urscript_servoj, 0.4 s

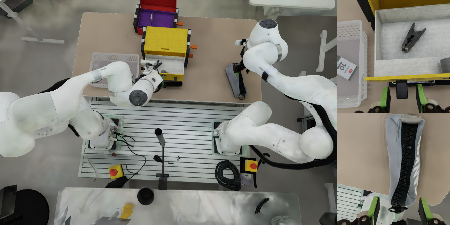R joints 44 -47 -38 -151 -26 98 13, 297 -418 146, -17 -4 -98, 26 -97 -1, 55. L joints -53 -40 -14 -161 33 134 -84, 236 92 160, 58 -2 -82, -2 -100 1, 36. Camera -173 -29 1164, 22 1 -98, 4 -100 0
servoj([0.7752, -0.8189, -0.6695, -2.6416, -0.4559, 1.7122, 0.2279]) # right
rq_move(83) # right
servoj([-0.9336, -0.6921, -0.2494, -2.8157, 0.5813, 2.3435, -1.4661]) # left
rq_move(142) # left

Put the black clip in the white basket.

rq_move(85) # right
servoj([-0.9665, -0.6462, -0.2547, -2.5988, 0.5155, 2.1729, -1.3876]) # left
rq_move(144) # left
